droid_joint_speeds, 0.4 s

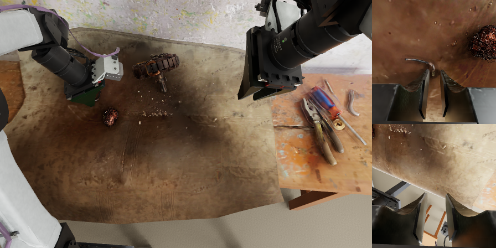R joints 13 94 85 -60 -19 9, 317 -97 183, 26 39 -89, 17 -92 -35, 29. L joints 13 123 90 -57 18 87, 394 303 18, 7 -29 -95, -96 -27 1, 18. Camera 54 -6 550, 46 6 -89, 6 -100 -4

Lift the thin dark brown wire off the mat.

[0.00, 0.00, 0.00, 0.00, 0.00, 0.00, 0.66, 0.00, 0.00, 0.01, -0.01, -0.01, -0.01, 1.00]
